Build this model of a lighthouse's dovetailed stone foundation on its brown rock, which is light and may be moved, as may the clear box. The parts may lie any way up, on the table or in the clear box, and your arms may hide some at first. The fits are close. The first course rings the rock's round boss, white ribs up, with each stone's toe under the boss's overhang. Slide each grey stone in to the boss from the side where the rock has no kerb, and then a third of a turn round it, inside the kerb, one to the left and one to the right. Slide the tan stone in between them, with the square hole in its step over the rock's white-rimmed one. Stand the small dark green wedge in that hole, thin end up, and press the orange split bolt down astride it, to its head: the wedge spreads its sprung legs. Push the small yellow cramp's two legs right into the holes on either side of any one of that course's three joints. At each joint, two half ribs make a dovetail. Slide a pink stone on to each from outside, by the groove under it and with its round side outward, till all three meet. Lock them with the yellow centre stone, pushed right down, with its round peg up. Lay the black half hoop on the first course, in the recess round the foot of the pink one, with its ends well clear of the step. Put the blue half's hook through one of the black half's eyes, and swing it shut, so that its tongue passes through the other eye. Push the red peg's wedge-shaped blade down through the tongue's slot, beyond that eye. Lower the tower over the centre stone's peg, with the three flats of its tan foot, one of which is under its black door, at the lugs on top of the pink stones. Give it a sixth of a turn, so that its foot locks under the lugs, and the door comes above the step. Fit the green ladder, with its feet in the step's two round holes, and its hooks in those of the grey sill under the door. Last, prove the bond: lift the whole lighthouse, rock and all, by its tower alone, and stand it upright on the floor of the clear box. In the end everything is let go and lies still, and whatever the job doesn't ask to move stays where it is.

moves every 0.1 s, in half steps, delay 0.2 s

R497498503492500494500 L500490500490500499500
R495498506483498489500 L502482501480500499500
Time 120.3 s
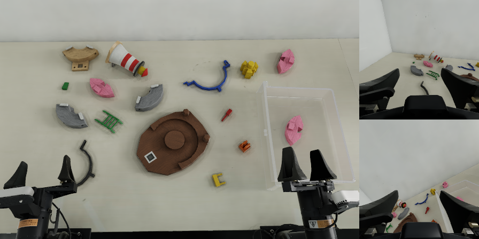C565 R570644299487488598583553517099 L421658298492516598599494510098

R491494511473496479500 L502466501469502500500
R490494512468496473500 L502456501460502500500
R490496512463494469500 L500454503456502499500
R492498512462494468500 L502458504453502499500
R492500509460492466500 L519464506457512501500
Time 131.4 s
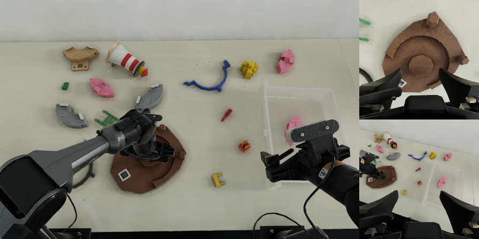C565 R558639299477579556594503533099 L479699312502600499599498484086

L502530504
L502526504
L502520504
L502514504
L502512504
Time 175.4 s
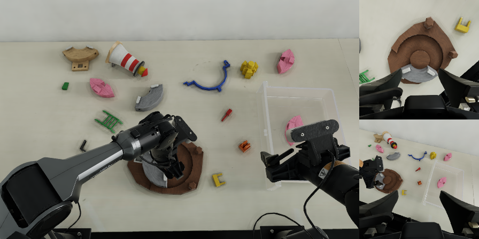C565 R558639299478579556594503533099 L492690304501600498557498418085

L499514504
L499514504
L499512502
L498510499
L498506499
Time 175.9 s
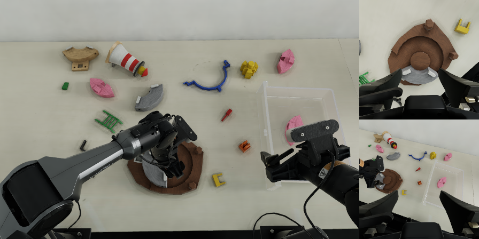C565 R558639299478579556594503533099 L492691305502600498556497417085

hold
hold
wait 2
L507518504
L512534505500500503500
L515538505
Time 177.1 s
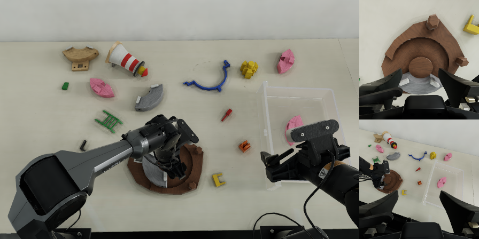C565 R558639299478579556594503533099 L493700306501600497556497417085

L503516500
L501516498
L501514498
L501508498
L501504498
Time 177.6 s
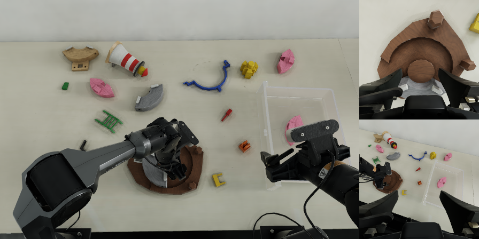C565 R558639299478579556594503533099 L493703306501600497556497417085

hold
hold
L501500498502502501466
L501500498502502501466
L501500498502500501481
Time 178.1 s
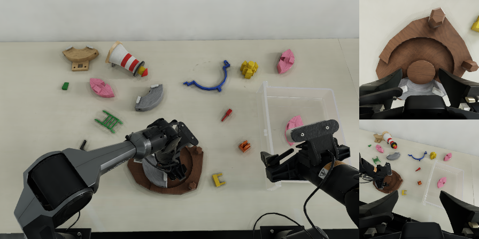C565 R558639299478579556594503533099 L493704306501600497556497417071

L501500498502500501490
L501500498502500501489
L501500498500500500489
hold
hold
hold
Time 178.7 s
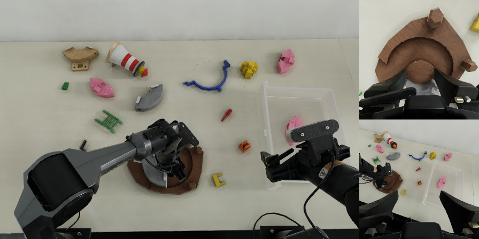C565 R558639299478579556594503533099 L494704306501600497556497417063

hold
L500482500500502500490
L500462500
L502456501500516500490
L502450504501530498490
L504448511504542495490
L507448516505548494490
L507452516505552494490
L507456516504554495490
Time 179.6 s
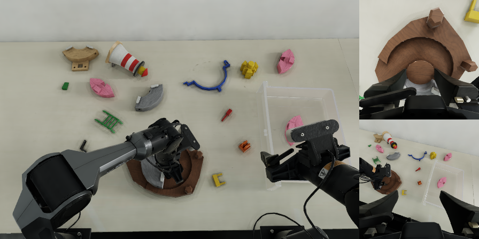C565 R558639299478579556594503533099 L493701304498600495541496409063

L505458515504554495490
L505460515504554495490
L505462515504552495490
L505464515504552493490
L505466515504554493490
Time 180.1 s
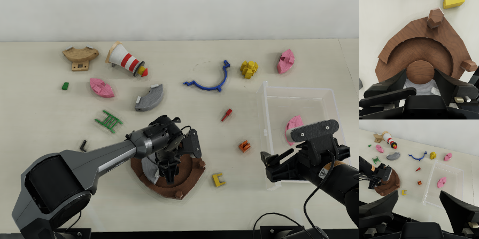C565 R558639299478579556594503533099 L492699304496600495507495400063

L505468515502554494490
L507468516502554494490
L507468516502552494490
L505474515502552494490
L504478514502552494490
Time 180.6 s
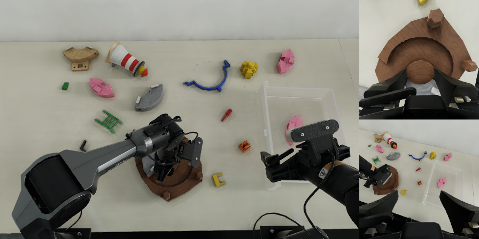C565 R558639299478579556594503533099 L492698305496600496470495405063

L504482514502552494490
L504486514502550494490
L504492514502546494490
L505496515502540494490
L504504514501526496490
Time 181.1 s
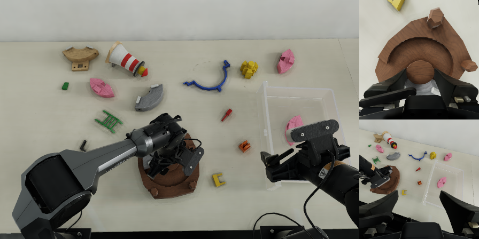C565 R558639299478579556594503533099 L491698305494600496439494421063

L502508513501514496490
L501508511501506496490
L501504511502504494490
L502500513502504494490
L502498513502502494490
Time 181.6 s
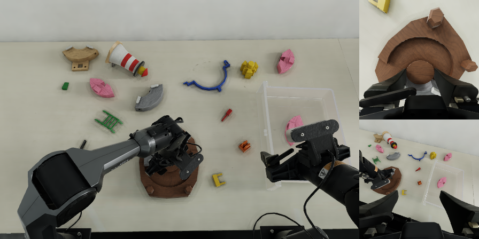C565 R558639299478579556594503533099 L491703305494600497431493428063

L502498513
L501500511
L499502510
L498500509
L498500509
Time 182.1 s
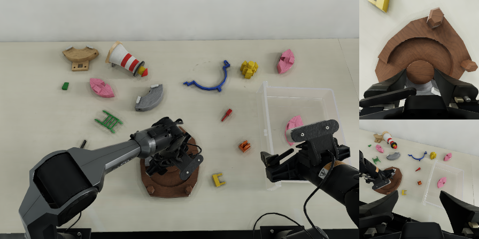C565 R558639299478579556594503533099 L492703306495600498430495429063

L499500507
L499500507
L498500509500500497514
L498500506498500499512
L499500504498500499507
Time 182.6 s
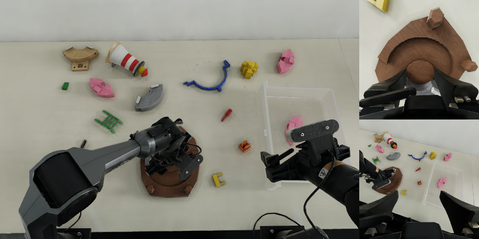C565 R558639299478579556594503533099 L492704306496600498430496429067

hold
hold
hold
hold
hold
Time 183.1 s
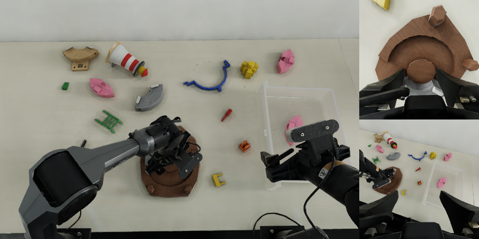C565 R558639299478579556594503533099 L492704307497600498430496429074

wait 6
R512492510503508500500 L498480499
R526484522503516500500 L498462499
R535478530503522500500 L497448500
R540474534503524500500 L497438500
R541476532503524500500 L497436500
R542476531503524500500 L497436497
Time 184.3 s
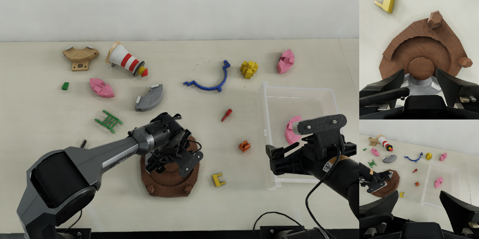C565 R563636303483579559597503524099 L492698307496600497430495429074

R543478526503524500500 L497438497
R546478526503524500500 L497436497501498498500
R547478525503524500500 L494444500504486495500
R549478523503522500500 L492450503505474494500
R547478522503522500500 L489458507505460494500
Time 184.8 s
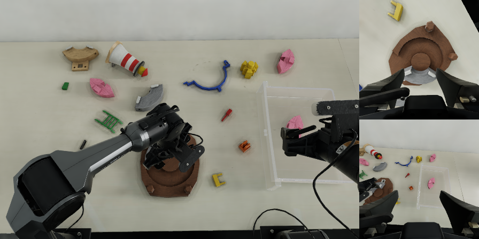C565 R572631309494578563600503506099 L492687307497600498432497427074

R548480520503522500500 L486462507504454493500
R547480519503522500500 L485466508504450493500
R548480517503522500500 L485470508504450493500
R549480516503522500500 L484474507502448494500
R554480514503522500500 L482478506500448494500
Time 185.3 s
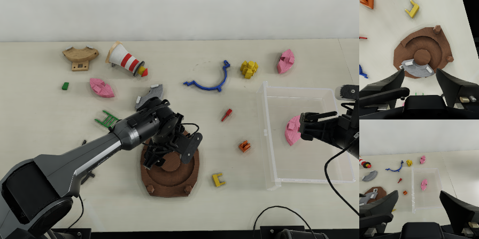C565 R581628312503577564600502492099 L491682309501600501454501411074

R553482511503522500500 L480480504500448494500
R555482510503522500500 L480480502500448494500
R553484509503522500500 L482482500500448494495
R552482507503520500500 L480484502500450494495
R553482506503520500500 L482484503500450494500
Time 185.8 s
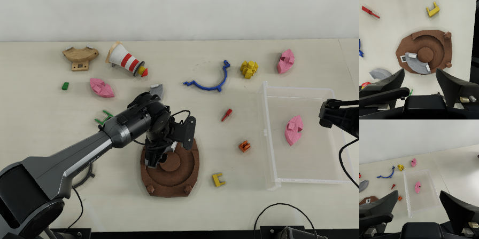C565 R591624315514576564597502477099 L489678311504600502488503401072

R554482504503520500500 L482484503498448493500
R554484501503520500500 L482486503498448493500
R552486500503520500500 L482486503498448493500
R552484497503520500500 L482488503497448495500
R552482497503520500500 L482488503497448495500
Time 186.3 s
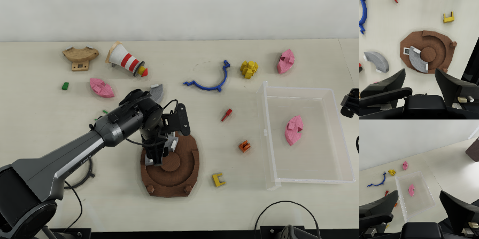C565 R604622316524576561592502462099 L487676313507600504525502403070

R554484496503520500500 L483492501497448495500
R553486493501518498500 L483492501497450495500
R553488490501518498500 L484498500497454495500
R553486487503518500500 L484502500495458496500
R554484489503520497500 L489516501497468497500
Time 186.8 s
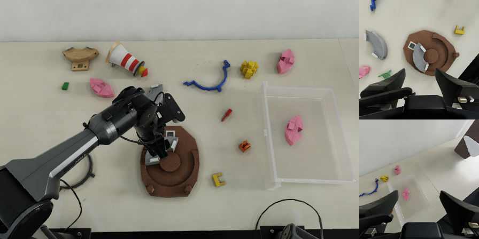C565 R615619315532575558587502450099 L485676315508600504556499417070

R555482491504518495500 L494528500498478499500
R558496510504514483494 L499540502500488500500
R564508526504510467494 L503550503
R560520546505502457475 L505556504
R552530560503494453478 L505556504
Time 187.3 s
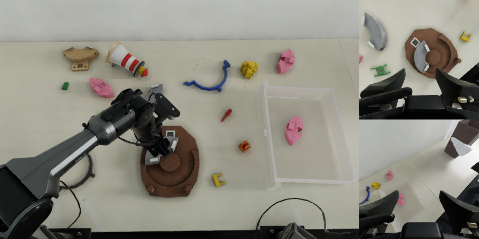C565 R625618315543571556581496442094 L484681315508600503565497424070

R528534569505484454474 L505538504
R510532574504476456483 L503520503
R486532575504468461480 L502508501
R472534573504464464486 L500506500
R474524552504474477494 L498506499
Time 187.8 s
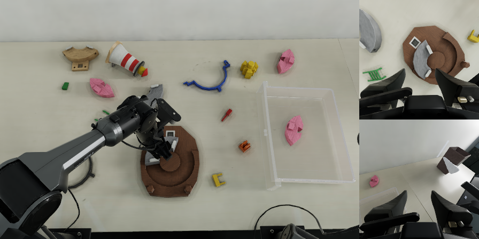C565 R630626328556555562582472451050 L484687316508600503565497424070

R464524545503474481488 L498504499
R454530545503470484489
R456530539500472487495
R449534538499468489489
R443536536499468492489
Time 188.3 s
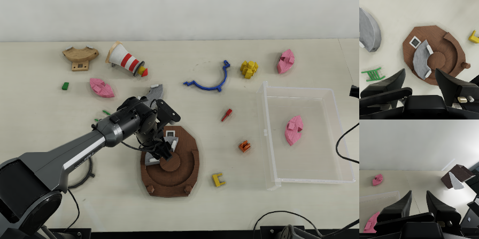C565 R623632338549547574586460468033 L484688316508600503566497425070

R443536533499468492495
R461524522499478492500
R466520515500482494490
R468520512500484497490
R467522511498484499500
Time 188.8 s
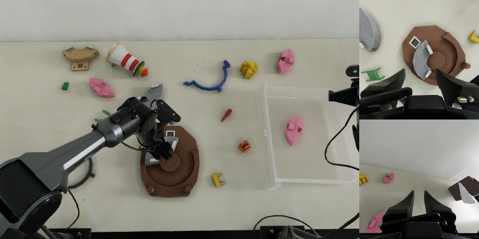C565 R614638344538545581588455484018 L484688316508600503566497425070

R469520508500486500500
R474518506498488499500
R476516506498490499500
R479514506498490499500
R479514506500492500500
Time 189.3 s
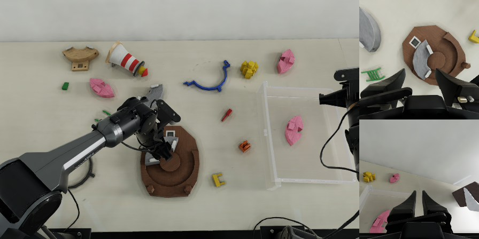C565 R609641345532545584588454492014 L484688316508600503566497425070

R480514504500492500500
R483512504500492500500
R487510502
R492508501
R494506500
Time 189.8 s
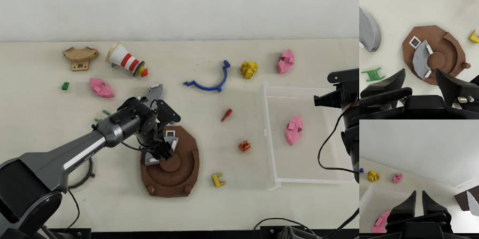C565 R607642346528545585588453496014 L484688316508600503566497425070

R494506500
R496506499
R496504499
R497504500
hold
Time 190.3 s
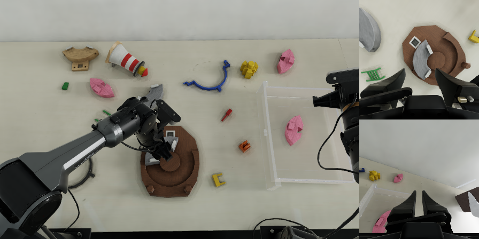C565 R606643346527545585588453497014 L484688316508600503566497425070

R473516504498490499494
R448534506496478499494
R435542508496472499500
R430544506496468499495
R428544501496468499495
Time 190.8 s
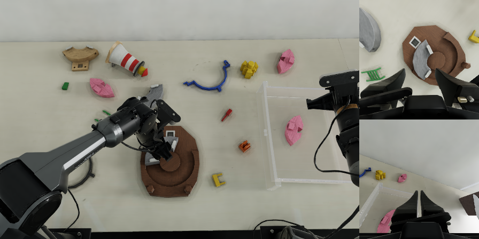C565 R599647347519547586588454506006 L484688316508600503566497425070

R429542497494468500500
R428544491494468500500
R427546487493468502500
R428544486492468503500
R429544481490470505500
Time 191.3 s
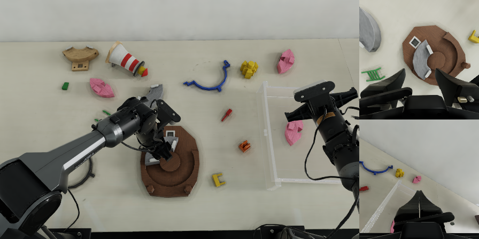C565 R584657346498551586585455528000 L484688316508600503566497425070

R429544476490468505500
R428544473490470505500
R429544469491470508500
R431542464488470508500
R433542461488472508500
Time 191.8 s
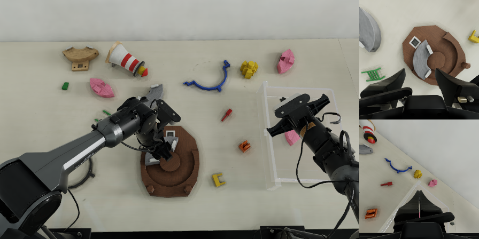C565 R569666342477556580577460550000 L484688316508600503566497425070

R434540457488472508500
R435540453488472508500
R438538452488472508500
R440536447487470510500
R442536442487472510500
